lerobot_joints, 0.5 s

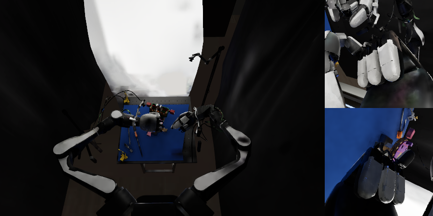R joints -21 -63 87 55 -54 -29, 385 -94 150, -14 97 22, -33 -25 91, 25, tips 47 100 66, 49 48 71, 27 75 4, 40 74 -11, 54 71 -26. L joints 7 -56 57 89 -54 26, 382 -2 218, 4 -37 -93, -42 -85 32, 11, tips 31 -93 69, 27 -57 71, 13 -73 13, 26 -76 -3, 41 -77 -15. Camera -139 -24 1206, 53 0 -85, 0 -100 0
{"right_j1.pos": -20.6, "right_j2.pos": -63.4, "right_j3.pos": 87.2, "right_j4.pos": 55.1, "right_j5.pos": -53.6, "right_j6.pos": -29.3, "right_grip.pos": 26, "right_thumb_x.pos": 46.8, "right_thumb_y.pos": 99.7, "right_thumb_z.pos": 65.9, "right_index_x.pos": 49.1, "right_index_y.pos": 48.3, "right_index_z.pos": 71.3, "right_middle_x.pos": 27.2, "right_middle_y.pos": 74.8, "right_middle_z.pos": 3.5, "right_ring_x.pos": 40.2, "right_ring_y.pos": 74.4, "right_ring_z.pos": -10.9, "right_little_x.pos": 53.9, "right_little_y.pos": 71.0, "right_little_z.pos": -25.8, "left_j1.pos": 7.3, "left_j2.pos": -56.3, "left_j3.pos": 57.3, "left_j4.pos": 89.3, "left_j5.pos": -54.1, "left_j6.pos": 26.4, "left_grip.pos": 12, "left_thumb_x.pos": 31.2, "left_thumb_y.pos": -93.0, "left_thumb_z.pos": 68.8, "left_index_x.pos": 27.5, "left_index_y.pos": -57.0, "left_index_z.pos": 71.4, "left_middle_x.pos": 13.2, "left_middle_y.pos": -72.9, "left_middle_z.pos": 13.5, "left_ring_x.pos": 26.3, "left_ring_y.pos": -76.2, "left_ring_z.pos": -2.5, "left_little_x.pos": 41.4, "left_little_y.pos": -76.9, "left_little_z.pos": -14.5}

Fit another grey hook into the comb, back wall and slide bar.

{"right_j1.pos": -24.4, "right_j2.pos": -68.2, "right_j3.pos": 92.0, "right_j4.pos": 55.8, "right_j5.pos": -63.8, "right_j6.pos": -12.8, "right_grip.pos": 32, "right_thumb_x.pos": 46.8, "right_thumb_y.pos": 99.4, "right_thumb_z.pos": 65.9, "right_index_x.pos": 49.1, "right_index_y.pos": 48.5, "right_index_z.pos": 71.2, "right_middle_x.pos": 27.2, "right_middle_y.pos": 74.8, "right_middle_z.pos": 3.5, "right_ring_x.pos": 40.2, "right_ring_y.pos": 74.4, "right_ring_z.pos": -10.9, "right_little_x.pos": 53.9, "right_little_y.pos": 71.0, "right_little_z.pos": -25.8, "left_j1.pos": 12.4, "left_j2.pos": -59.1, "left_j3.pos": 57.2, "left_j4.pos": 87.2, "left_j5.pos": -60.8, "left_j6.pos": 47.1, "left_grip.pos": 0, "left_thumb_x.pos": 31.2, "left_thumb_y.pos": -93.0, "left_thumb_z.pos": 68.8, "left_index_x.pos": 27.5, "left_index_y.pos": -57.0, "left_index_z.pos": 71.3, "left_middle_x.pos": 13.2, "left_middle_y.pos": -72.9, "left_middle_z.pos": 13.4, "left_ring_x.pos": 26.3, "left_ring_y.pos": -76.2, "left_ring_z.pos": -2.5, "left_little_x.pos": 41.4, "left_little_y.pos": -76.9, "left_little_z.pos": -14.5}
